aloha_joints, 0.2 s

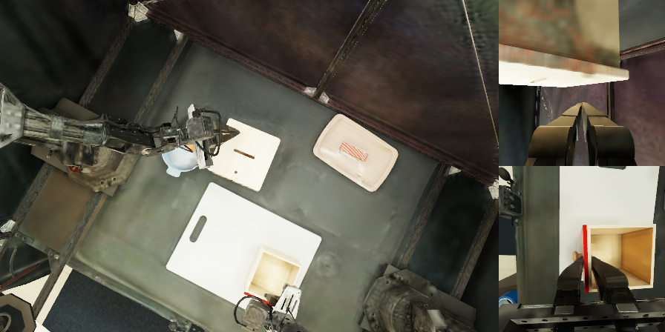R joints 27 -1 39 -25 30 42, -134 -120 82, 1 44 -90, 100 8 5, 12. L joints 25 -12 62 -29 -28 20, 208 144 146, 57 -71 -41, 78 63 -1, 0. Camera 76 38 982, 9 4 -100, 46 -89 0
[0.430, -0.216, 1.078, -0.509, -0.490, 0.352, 0.00, 0.478, -0.016, 0.681, -0.444, 0.526, 0.737, 0.20]

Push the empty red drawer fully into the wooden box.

[0.430, -0.216, 1.078, -0.509, -0.490, 0.352, 0.00, 0.451, -0.045, 0.631, -0.372, 0.605, 0.634, 0.00]
